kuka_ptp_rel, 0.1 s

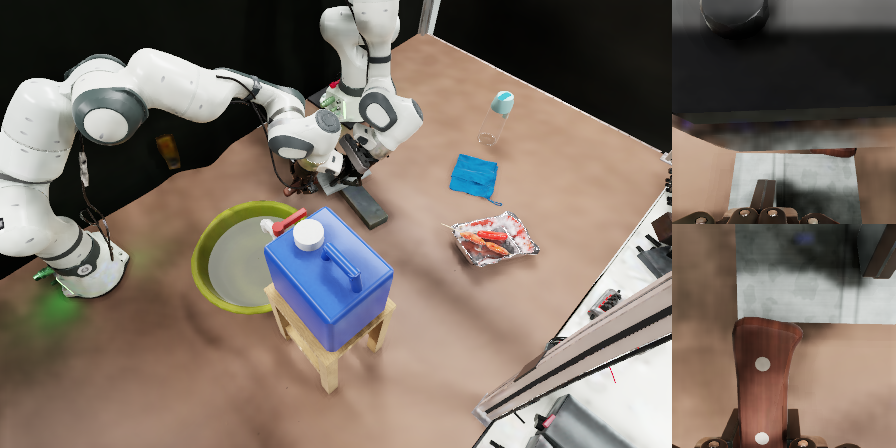R joints 76 42 -10 -90 26 116 -30, 175 88 54, -34 -9 -93, 93 -16 -33, 28. L joints -48 11 10 -149 -75 133 123, 246 182 57, -37 -58 -73, -93 18 32, 0. Camera 842 -366 1004, -41 39 -82, 68 73 0

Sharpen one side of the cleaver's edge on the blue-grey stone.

R: PTP_REL {A1 0.00, A2 0.01, A3 -0.02, A4 0.00, A5 0.10, A6 0.04, A7 0.06}
R: GRIP(0.0)
L: PTP_REL {A1 -0.04, A2 0.04, A3 0.07, A4 0.06, A5 0.02, A6 -0.03, A7 -0.02}
L: GRIP(0.0)
